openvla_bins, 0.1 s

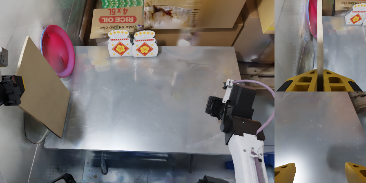R 304 47 746, 20 -19 96, 96 22 -15, 61. L -317 -25 549, 3 -33 94, 100 -4 -5, 3. Camera 825, -4 -46 -89

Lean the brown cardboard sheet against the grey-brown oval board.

128 128 128 128 128 128 165 126 129 129 130 128 128 0
